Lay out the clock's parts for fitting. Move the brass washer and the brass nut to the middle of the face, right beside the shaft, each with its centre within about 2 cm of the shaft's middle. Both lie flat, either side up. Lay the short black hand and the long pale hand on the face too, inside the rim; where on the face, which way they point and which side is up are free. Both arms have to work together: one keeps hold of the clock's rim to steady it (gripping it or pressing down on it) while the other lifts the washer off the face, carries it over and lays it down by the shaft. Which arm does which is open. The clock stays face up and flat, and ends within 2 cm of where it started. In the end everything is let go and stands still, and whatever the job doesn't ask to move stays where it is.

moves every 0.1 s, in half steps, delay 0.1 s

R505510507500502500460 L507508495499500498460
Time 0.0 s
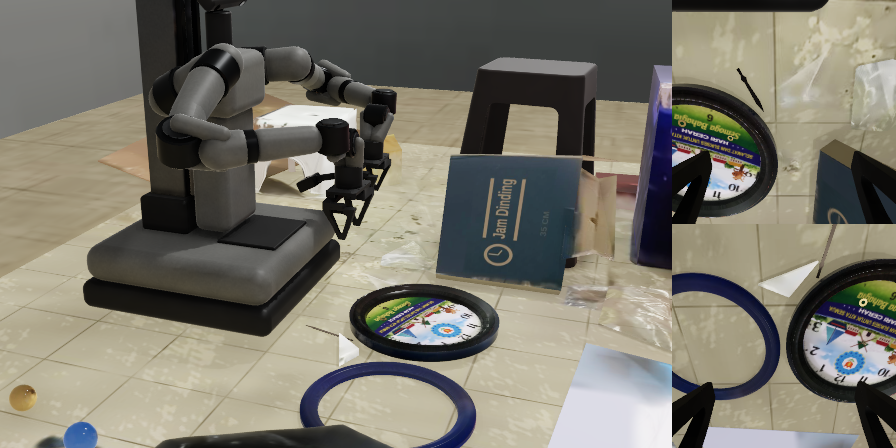C521 R510653640502600498536501593089e431596609 L524663730498600502535499594089e491604806

R507520514500504500460 L519514493500500496460
R511526519500506500460e512500504 L521518492498500494460e509502490
R508530522501504502473e514492503 L522516492498500494460e512490491
R515520518499504498489 L528512496500500494471
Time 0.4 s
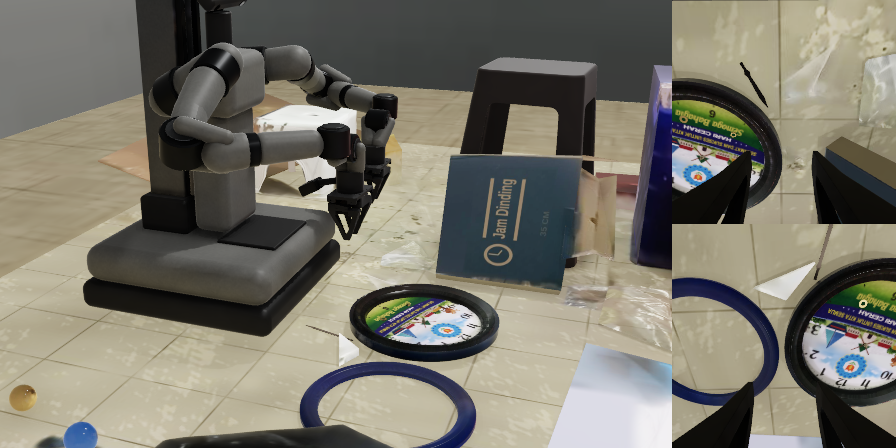C521 R510658643501600498539502592035e432597609 L526666728500600500536500593030e492606804

R520516514499506496500 L529514493499498492488
R514524520502506499500 L521516488498500494500
R505524519e514488503 L512514493e512484493
R505524519501504502500e516482503 L513516495500500496500e515478494
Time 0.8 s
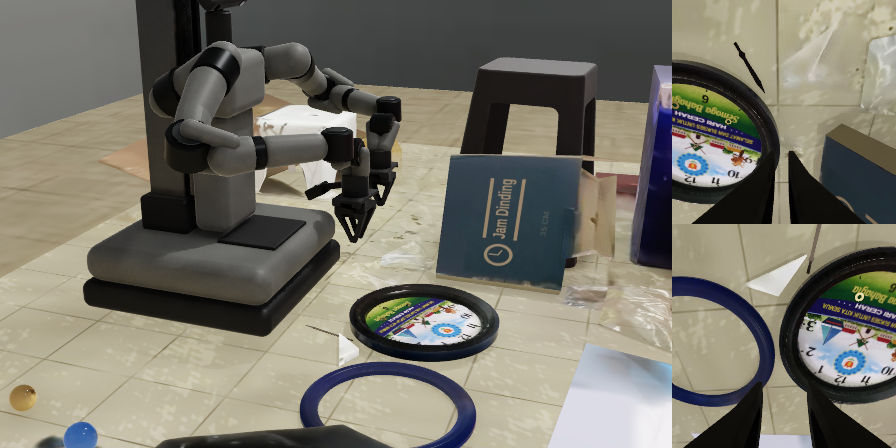C521 R513661646502600498542501591028e435599610 L531669726503600498536501593008e493608802

R517514511 L531508497501498491500
R522516513499506496500 L535512496499496492500
R513524523 L524516491498500494500
R507530525503504501500e515504507 L520518490498500494500e508506488
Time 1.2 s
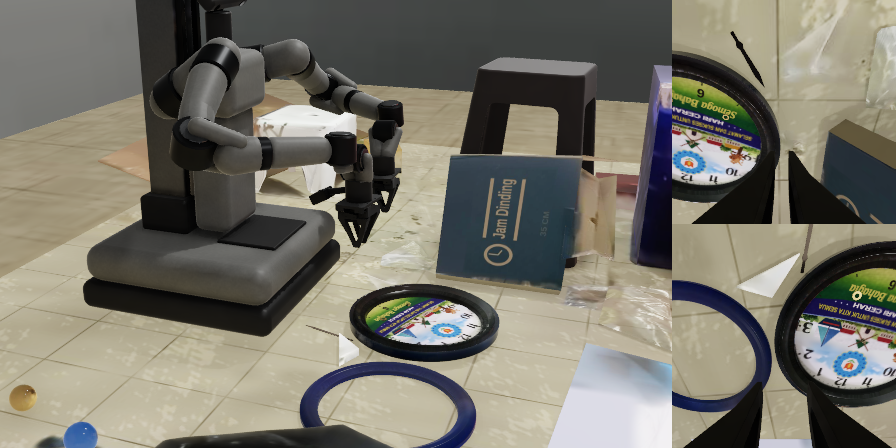C521 R515664648502600496545502589028e437598611 L535672724507600498535499594008e495608801

R508532522503506501500e517500506 L520520490e508504488
R515522518499506498500 L522516492500500494500
R516510513 L522506492498500494500
R509518518500502500500 L516510492499500496500
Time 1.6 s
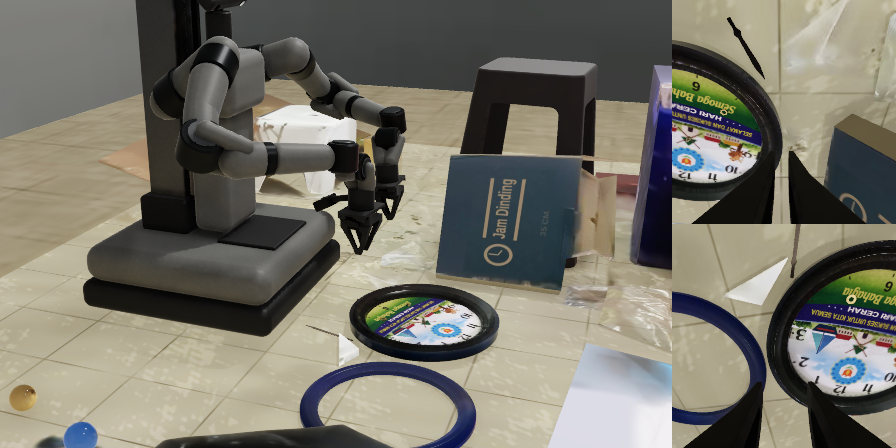C521 R517669651501600497549502587028e440599612 L537676722509600497536499593008e496610798

R509526518500504500500 L521516494500500494500
R508530522500506500500e516508509 L522518492498500494500
R507530523e518504508 L521520492499500496500
R513522518499504498500 L521520492499498496500
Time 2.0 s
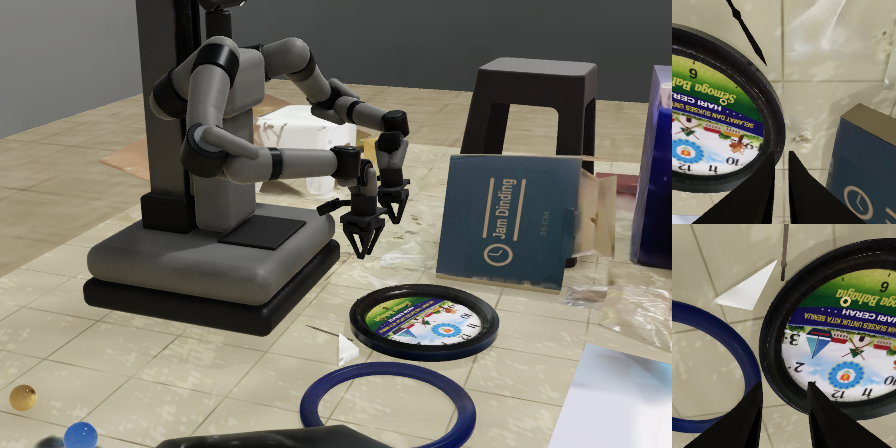C521 R518674655501600497552502586028e442602614 L542679720513599495536500593008e496614796

R520518518501506497500 L520518490498498494500
R515524522 L521520492498500494500
R507522519500502500500 L514516497
R506522521500504500500 L516514496499500498500
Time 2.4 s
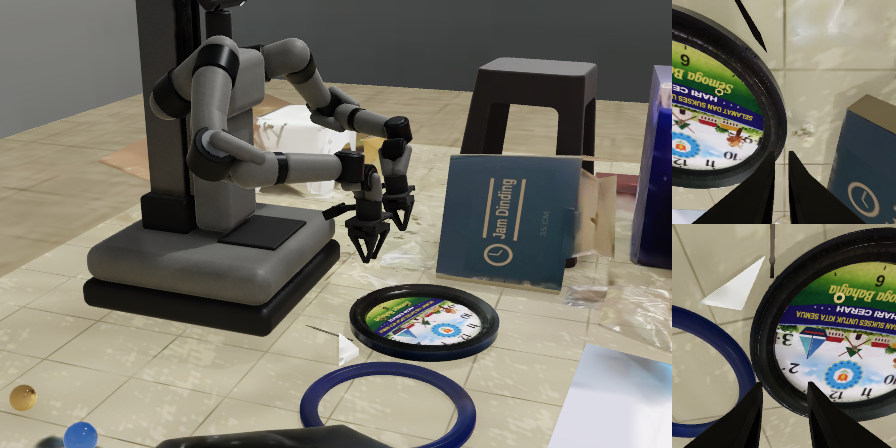C521 R521677657502600497555501584028e445604615 L545682718517598494536500593008e496618793

R508524522500504500500e517506511 L521516492499500496500
R507530525502504499500e519506512 L522518492498498494500
R512524521500504500500 L520518490498498494500
R518520519499506498500 L519520493499500496500
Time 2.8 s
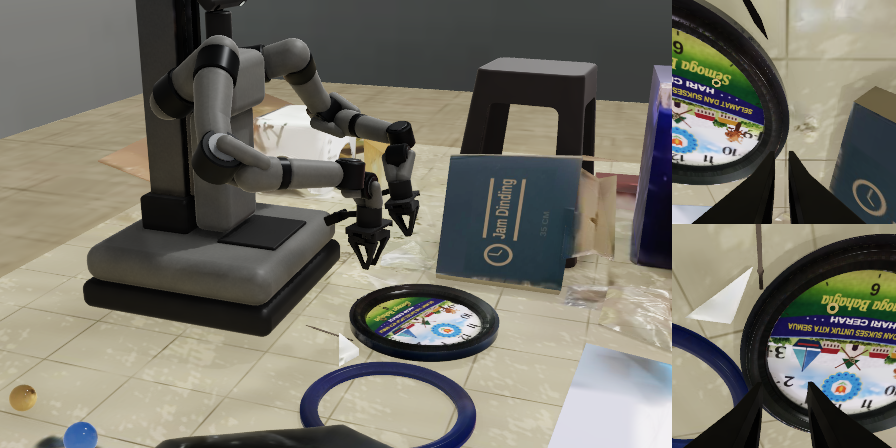C521 R521682660501600498557501582028e447606617 L548685716519598492536500593008e496621790

R515522522 L519520493499500496500
R507528523500504500500 L521520494500500494500
R503524518 L515516494
R503524520501502502500 L511516496499500498500
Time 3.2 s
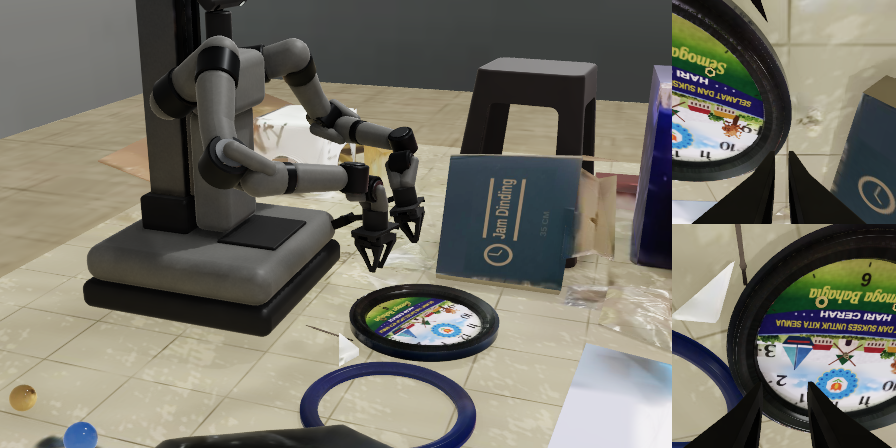C521 R525685663503600497561500580028e449610620 L553689714523597491536500593008e496625787

R508526521500504500500 L516516496499500496500
R507530525500504500500 L518520496499498496500
R505530526500504500500e516510515 L518522496499498496500
R507528523500504500500e516510515 L517520494499500496500
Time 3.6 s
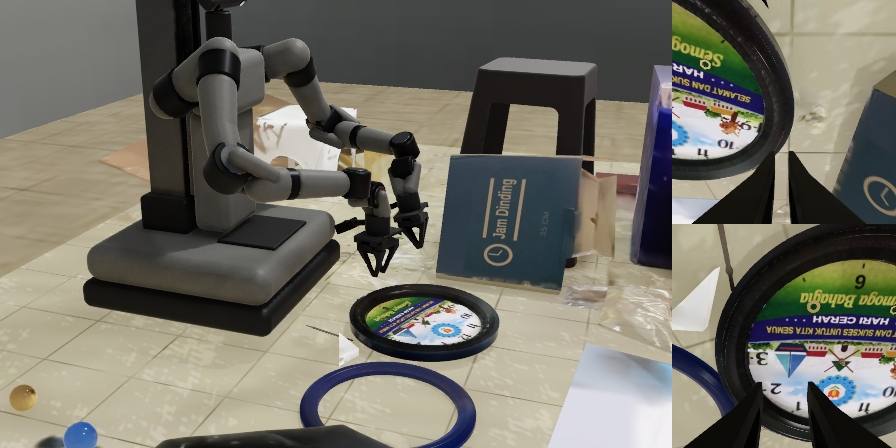C521 R527690666502600497563501578028e451613622 L556692712526596490536500593008e496628784

R512524521500504500500 L518520496499500496500
R517522522501506497500 L517520494499500496500
R511516517 L510514498
R505518513 L506516500501498497500
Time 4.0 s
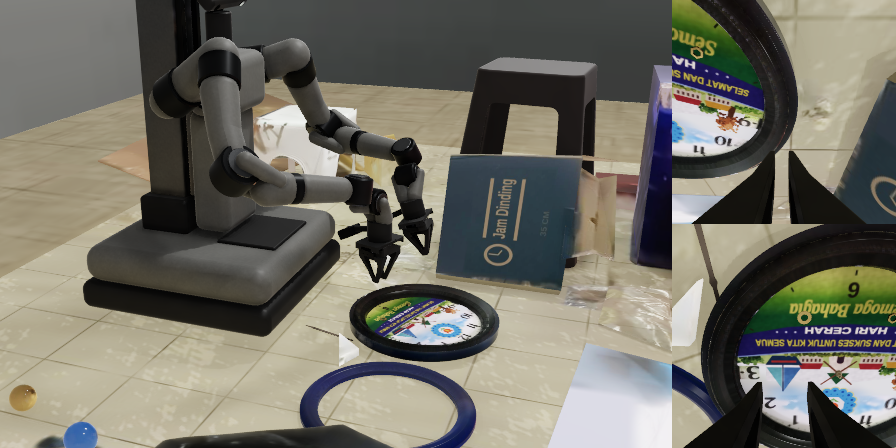C521 R528694669502600497565501576028e454615625 L559695710529595488536501593008e496630781

R509524512500504500500 L508522499500498496500
R508530516500506500500 L508528499
R507530519501506497500 L507528497499498496500
R507530519 L509526496
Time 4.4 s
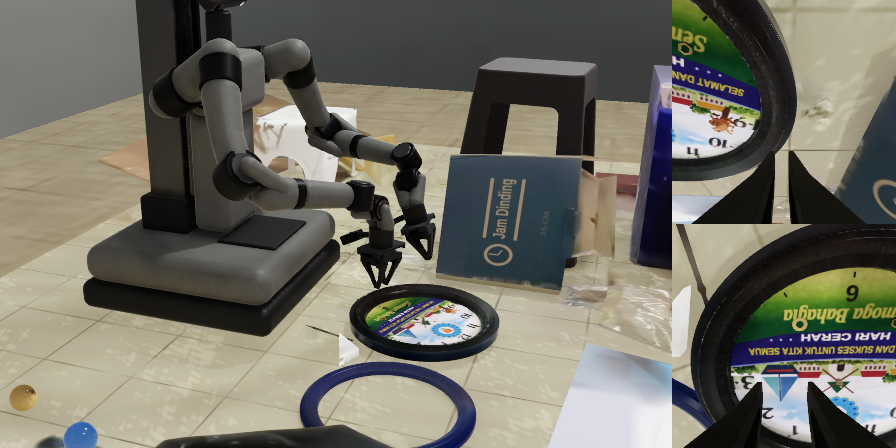C521 R529699671502600497568501573028e455618627 L561698710531594488536500593008e495632779

R506532515500504500500 L507526495499500496500
R505522513 L506518498
R503520514 L502518499
R504524509501502497500 L503526501
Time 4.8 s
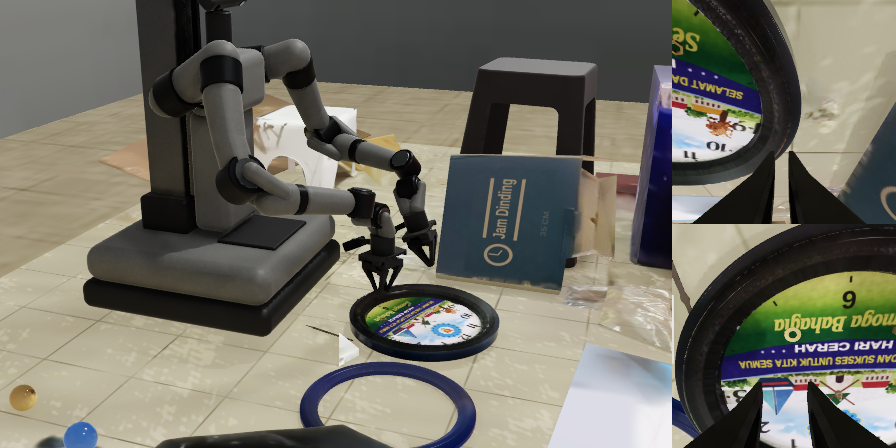C521 R530703672502600497570501572028e456621630 L562702708533593487536500593008e495633777

R501530508 L501528504499498498500
R500528506 L501524502
R503524507 L501524502
R504520509502502499500 L499524503
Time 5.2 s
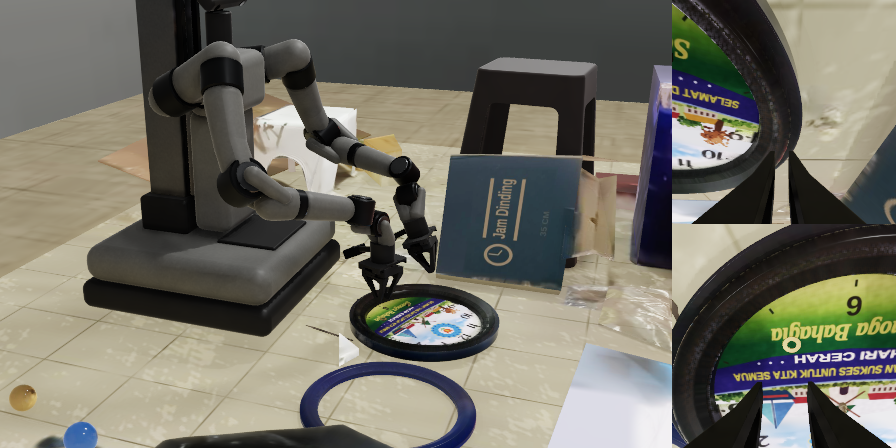C521 R530709672502600497571501570028e456623632 L563707708534593487536500593008e494634776

R504520509 L501520502
R503518507 L501516502
R502516506 L501516502
R503514507 L503514501499500498500
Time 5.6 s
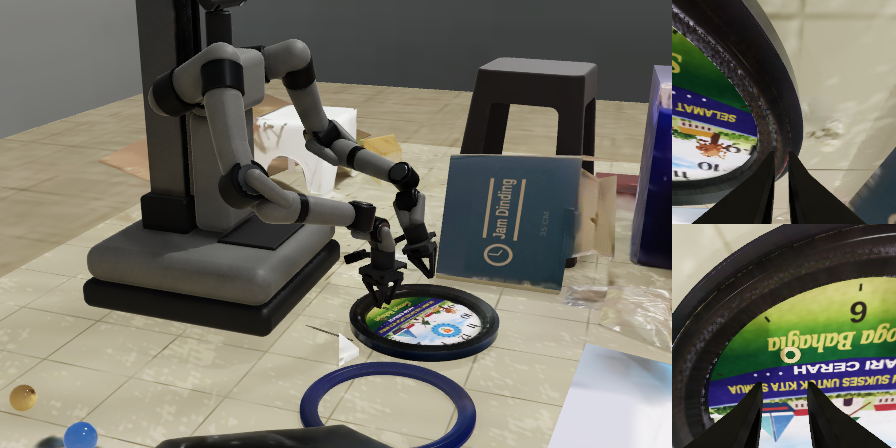C521 R530712672502600497572501569028e457625633 L563710708534593487536500593008e494635775

R503508507 L501510504
R503506507 L501508504
R503508507 L501510504
R502510506 L501512504
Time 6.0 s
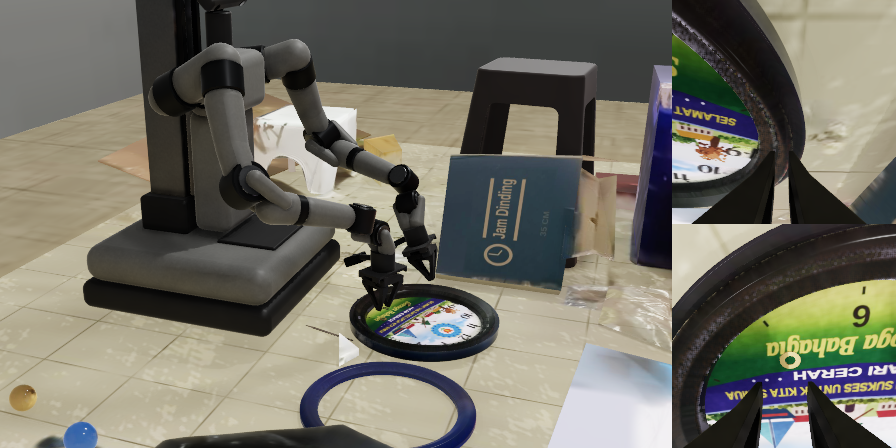C521 R530713673502600497572501569028e457625634 L563711708535593486536501593008e494635775

R502510506 L501510502
R502510506 L501510502
R503510507 L501510502
R503508507 L499510503
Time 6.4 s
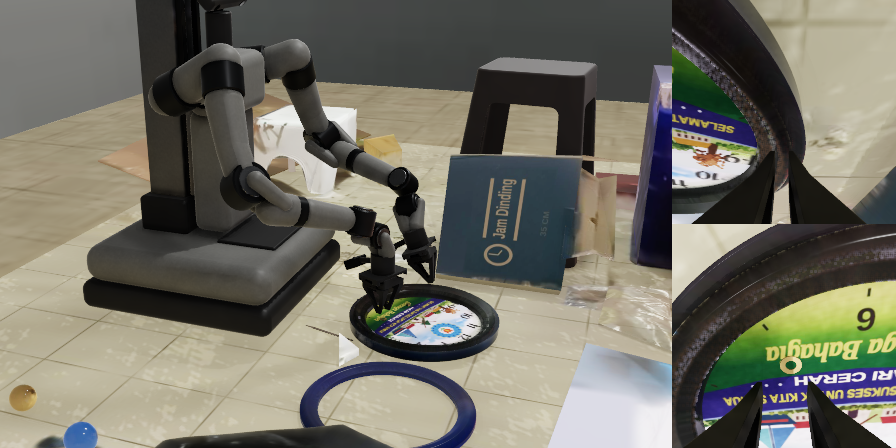C521 R530715672502600497572501569028e457626634 L563713708535593486536500593008e494635774

R502508506 L497510503
R502508506 L495512504
R502506506 L496512506
R503504507 L496512506e505492507
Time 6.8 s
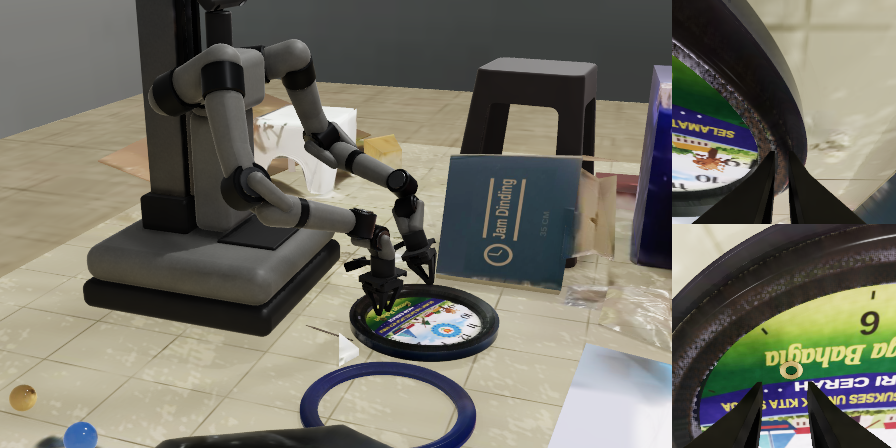C521 R530717672502600497572501569028e457626635 L563714708535593486536501593008e494636774

R503504507 L496512506e503492507
R502506506 L493514509
R502506506 L491514510
R502504506 L491512510
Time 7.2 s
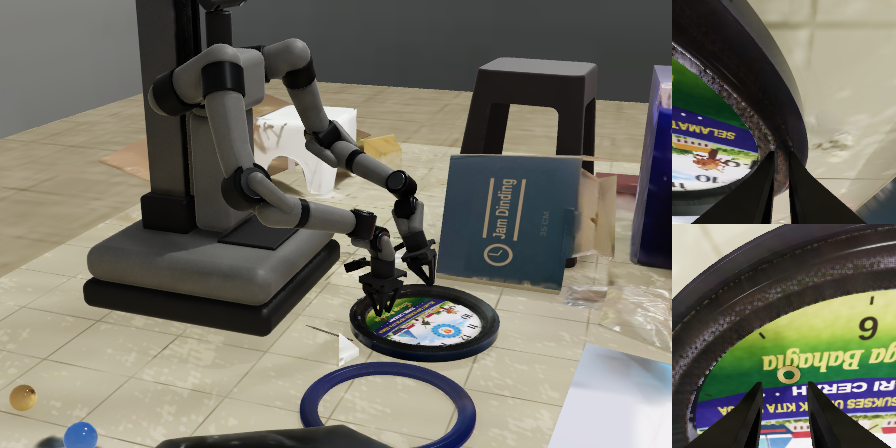C521 R530717673502600497572501569028e457627636 L563714707536592485536501593009e494635774

R503502507 L491514510
R503502507 L491514510
R502502506 L491514510
R500500504 L492514512
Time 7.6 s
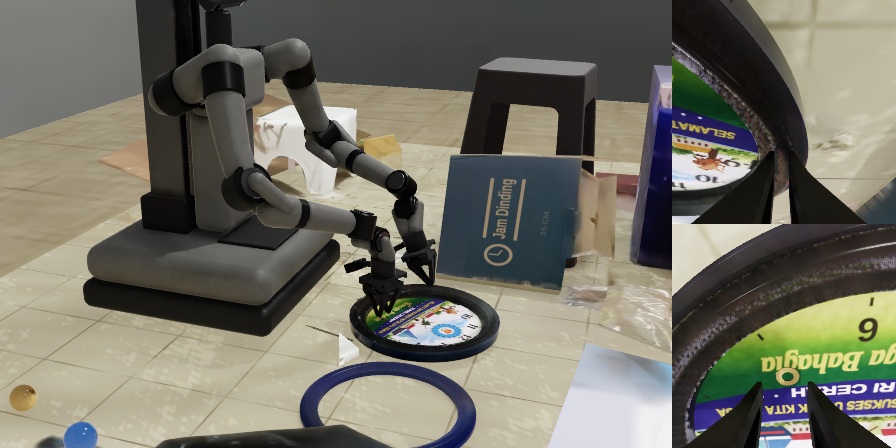C521 R530718673502600497572500570028e458627636 L563714707536592485536501593009e494635774

L491514510
L491512510
R502504499 L491514510
R502508499498502501500 L491514510
R501510502 L491512510
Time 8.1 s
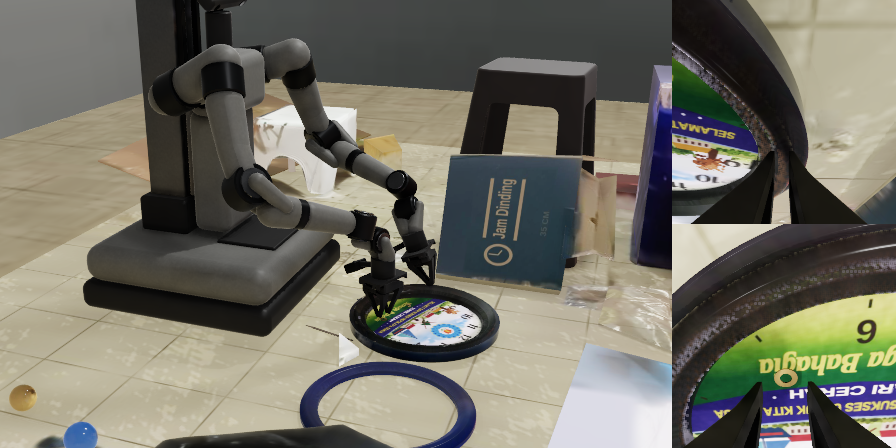C521 R531718673502600497572500570028e458627636 L563714707536592485536501593009e494635774

R501510502 L491512510
R502510499 L491512510
R502508499 L491512510
R501506502 L491512510
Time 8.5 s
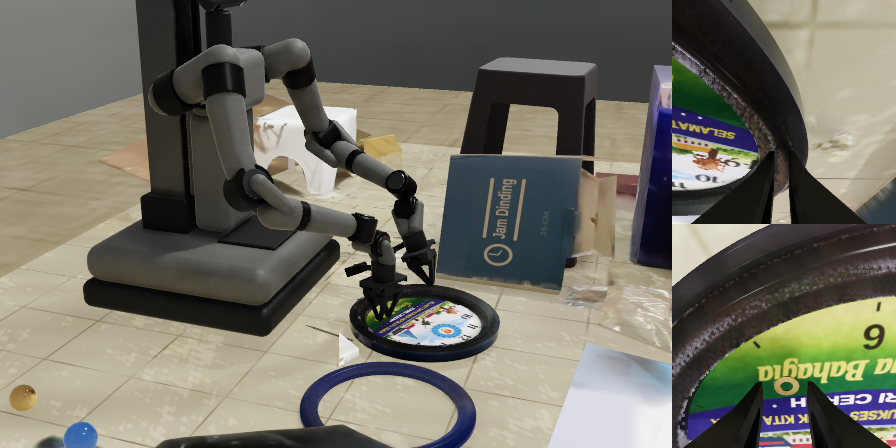C521 R531720673502600497572501569028e458628637 L563714707536592485536501593009e494635774

R501504502 L491512510
R500504500 L491512510
R501504502 L491512510
R500500500 L491512510
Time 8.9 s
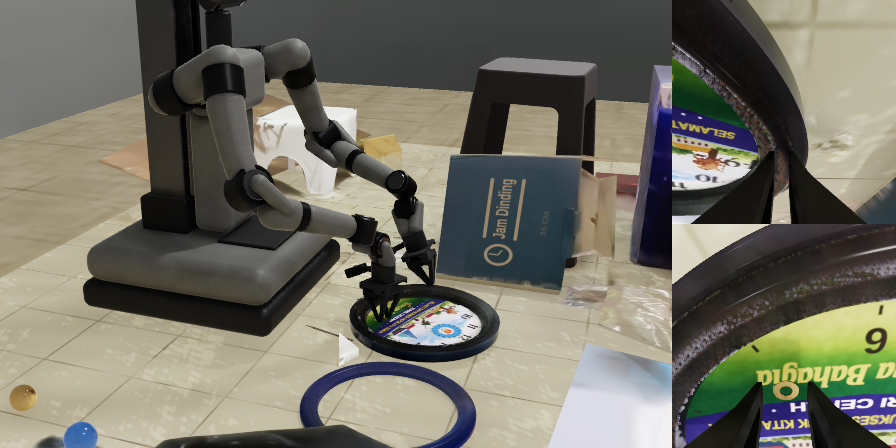C521 R531721673502600497572501569028e458628638 L563714707536592485536501593009e494635774

L490512508
L491512510
L490512508
R497504499 L490512508
R496506501 L490512508
R498504501500500500495 L490512508
R496504501500500500495 L490512508
R496504500500500500490 L490512508
R496504500500500500490 L490512508
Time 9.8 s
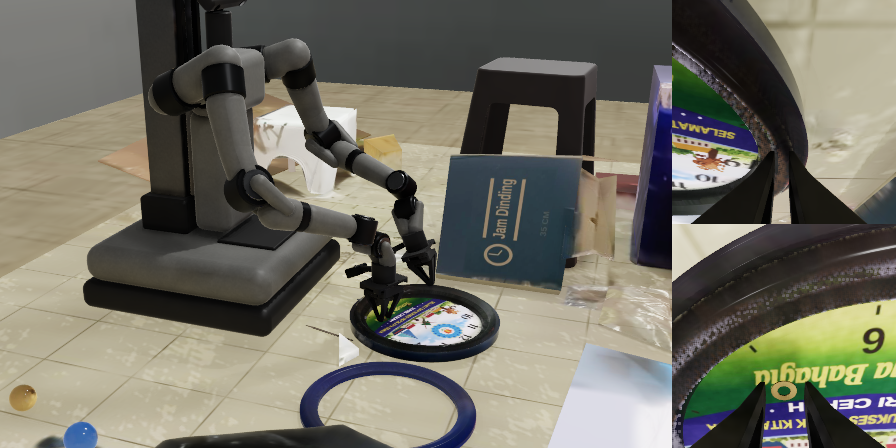C521 R531721673502600497572500569023e458628638 L563714707536592485536501593009e494635774

R496504501500500500490 L490512508
R496504501501500502492 L490512508
R496504500501500502492 L490512508
R496504500499500503495 L490512508
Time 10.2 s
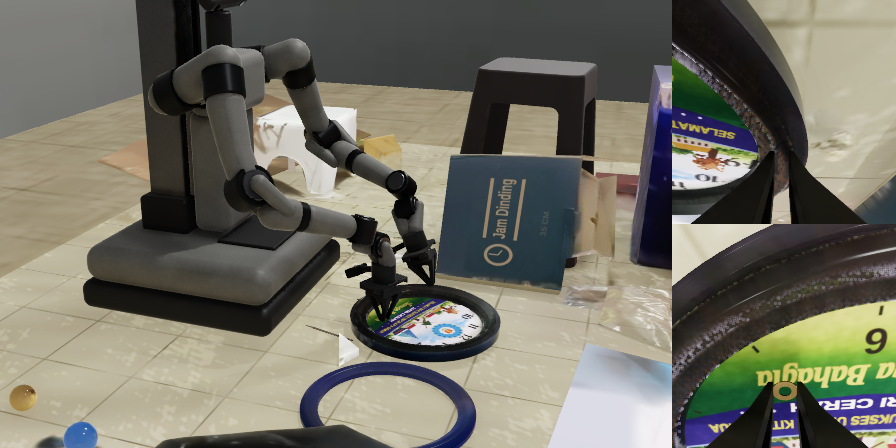C521 R531721673503600497572500570015e458628638 L563714708536592485536501593009e494635774

R496504500498500501495 L492512507
R496504500500500500505 L492512507
R497504499 L490512508
L490512508
L492512507
R497504499 L490512508
R497504499 L490512508
R497504499 L492512507
R497504499 L490512508
R499478498497504499500 L490512508
R501450497496506495500 L490512508
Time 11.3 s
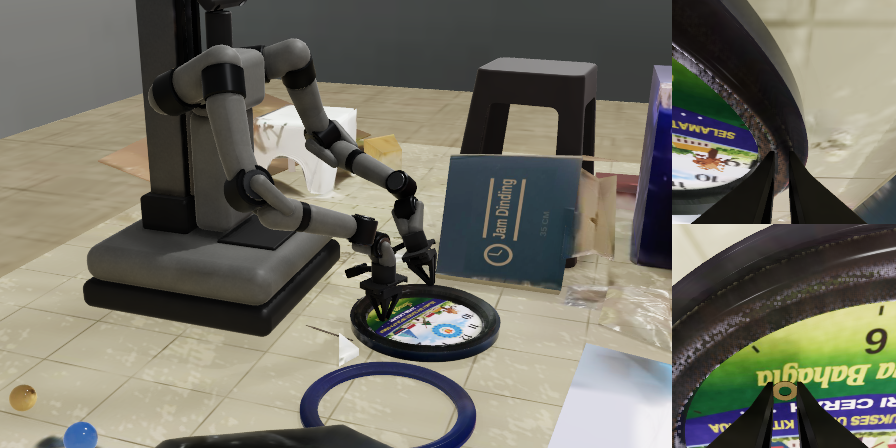C521 R531720673503600497572500569014e458628638 L563714708536592485536501593009e494635774

R507452495496506495500 L492512507
R511472485497504497500 L492512507
R525488480497506497500 L490512508
R538490481495508493500 L492512507
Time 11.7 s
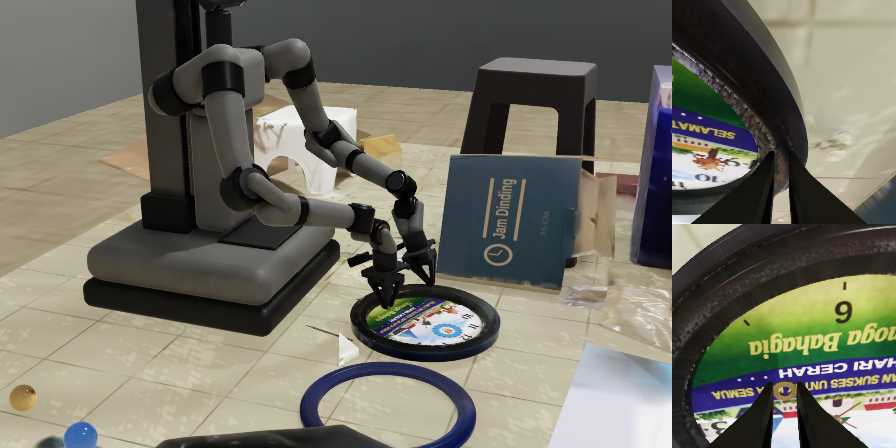C521 R533714674506600496574498567014e457627635 L563714708536592485536501593009e494635774

R562490479494510489500 L492512507
R578488486495510487500 L490512508
R579490488495510487500 L490512508
R548490497497504493500 L492512507
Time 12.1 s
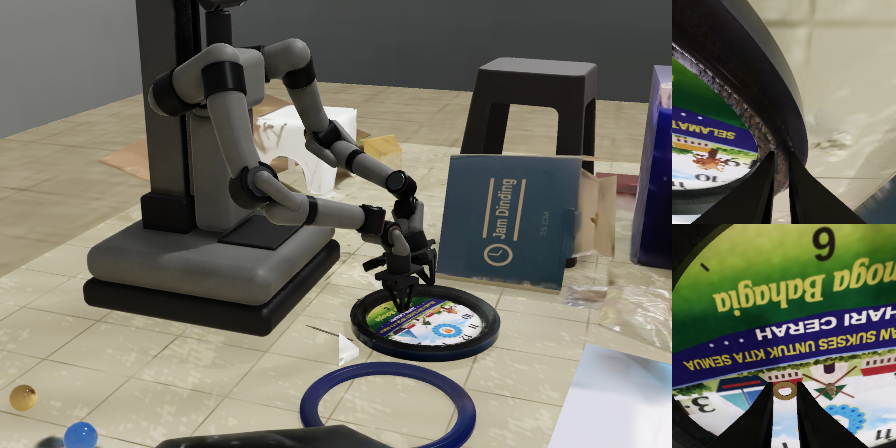C521 R542714669510599492578497562014e461627638 L563714708536592485536501593009e494635774

R538492499498504494500 L492512507
R542496493497506493500 L492512507
R545494489497506493500 L490512508
R539492496498504494500 L490512508
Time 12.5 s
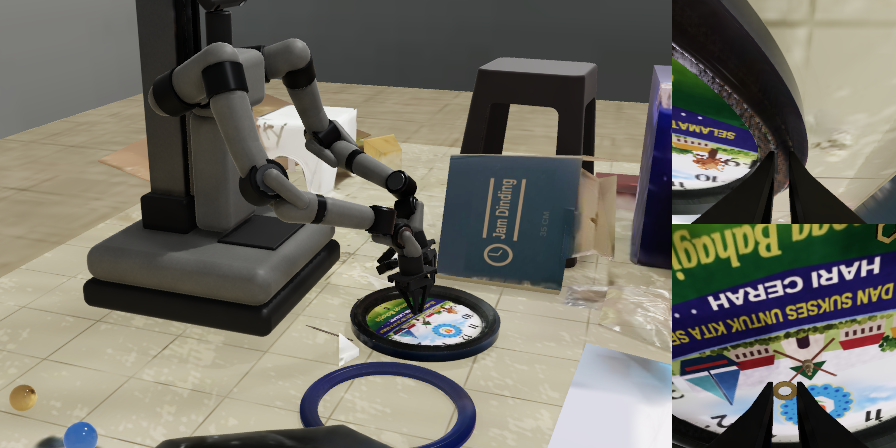C521 R551714667515598489581494559014e466627643 L563714708536592485536501593009e494635774

R532496499498502494500 L492512507
R523500500 L492512507
R515500499 L490512508
R510500498 L490512508
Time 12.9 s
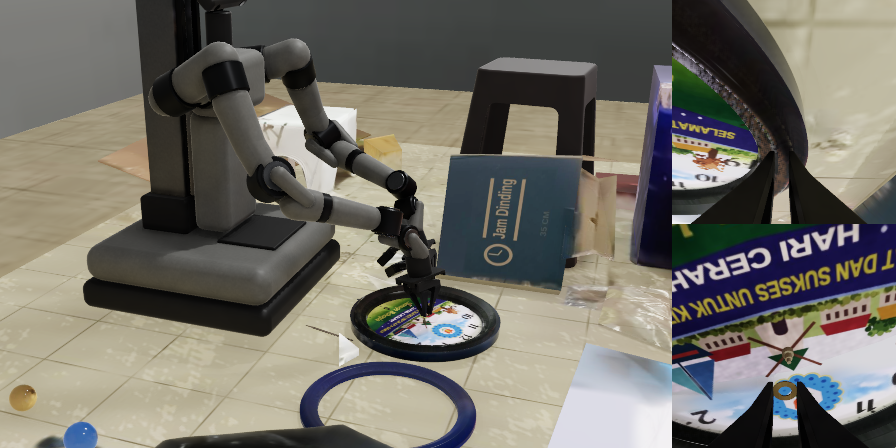C521 R555715667517598488582493557014e469626647 L563714708536592485536501593009e494635774

R509502501 L492512507
R509506501 L492512507
R507508502 L490512508
R507506502 L492512507
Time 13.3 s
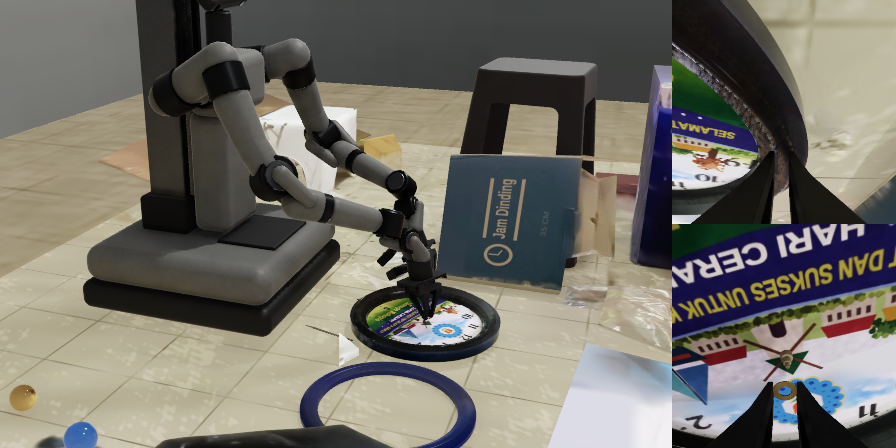C521 R556717666517598487582493557014e470626649 L563714708536592485536501593009e494635774

R505502502 L492512507
R503498503 L490512508
R503496503 L492512507
R503496503 L492512507
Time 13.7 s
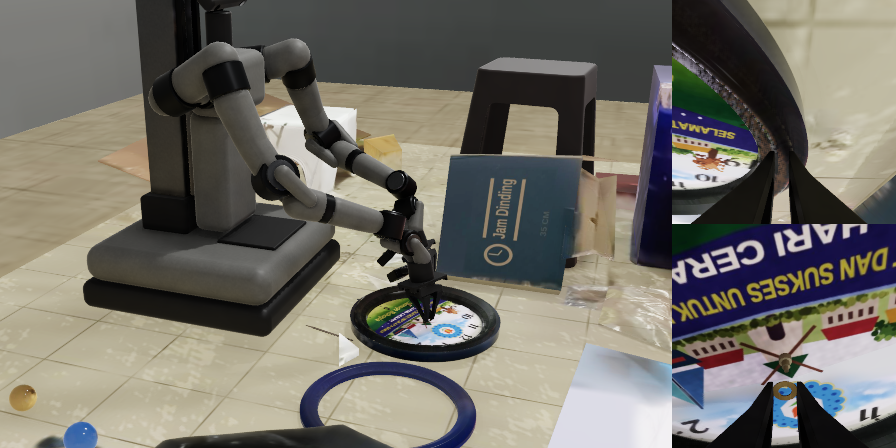C521 R557718666518598487582493557014e471626650 L563714708536592485536501593009e494635774

R503498501 L492512507
R503498501 L490512508
R503496501 L490512508
L492512507
L492512507
R500502500 L490512508
R498506501 L490512508
R499510503 L492512507
R498512501 L492512507
R496512501 L490512508
R499510503 L490512508
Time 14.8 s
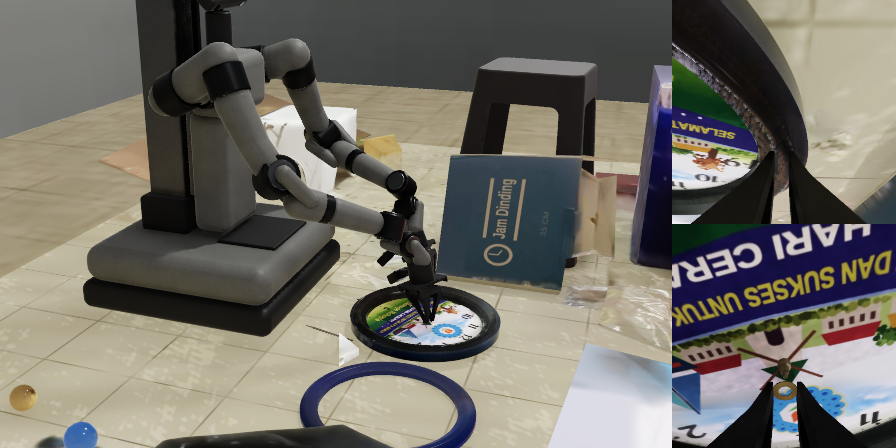C521 R557719666518598487582493557014e472626650 L563714708536592485536501593009e494635774

R499506503 L492512507
R499504503 L492512507
L492512507
L490512508
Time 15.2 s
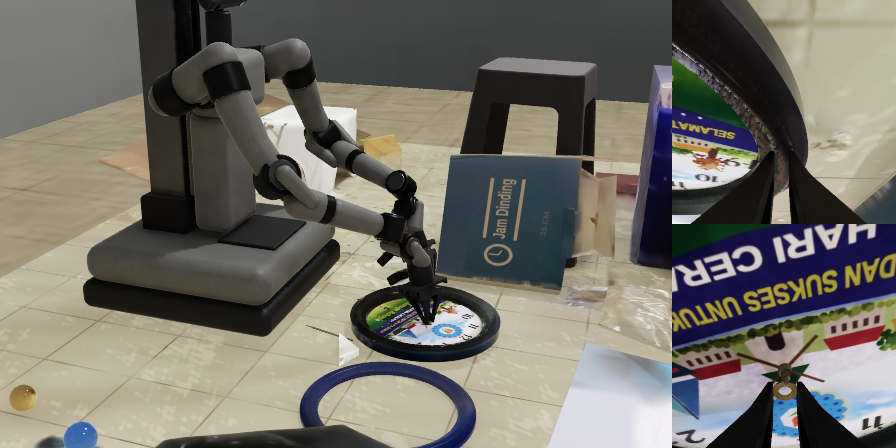C521 R557720666518598487582493557014e472626651 L563714708536592485536501593009e494635774

L490512508
L492512507
L490512508
L490512508
L492512507
L492512507
R500500500500500500514 L492512507
R501500502500500500511 L490512508
R501500502500502500507 L490512508
L492512507
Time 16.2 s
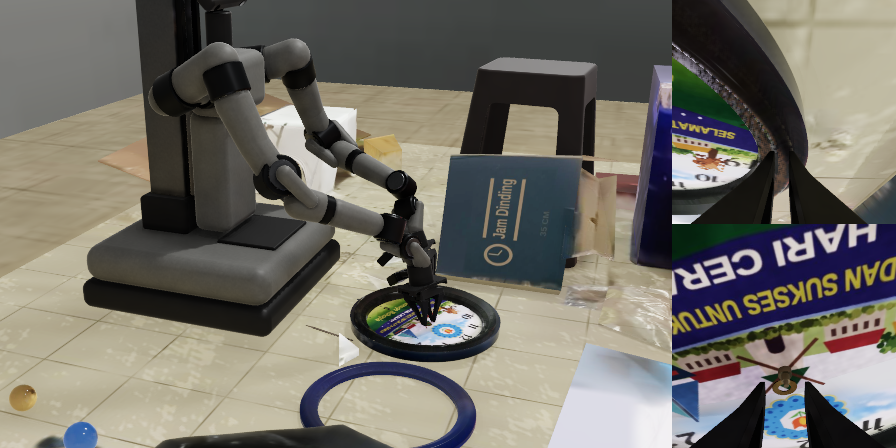C521 R557720667518598487582493557024e472627651 L563714708536592485536501593009e494635774

L492512507
L490512508
R499486498 L490512508
R499474498 L490512508
R498474494 L492512507
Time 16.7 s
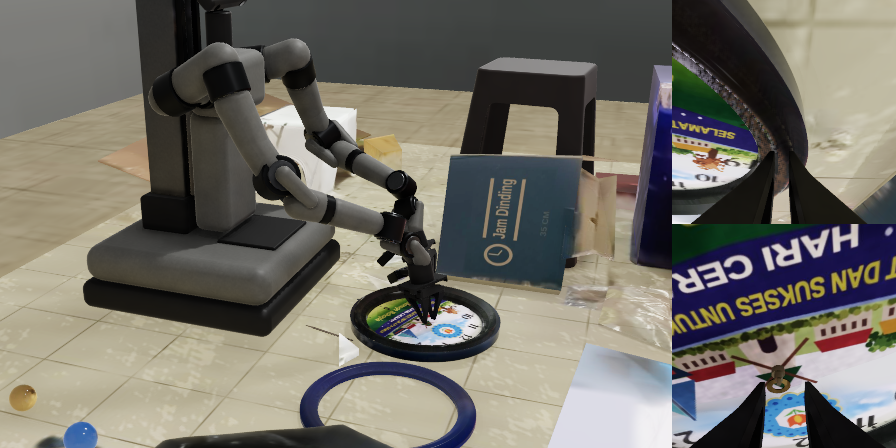C521 R557718668518598488582491557024e471627651 L563714708536592485536501593009e494635774

R493478488499498503500 L492512507
R491476488500498504500 L490512508
R492472490500496504500 L490512508
R492472495502494506500 L492512507
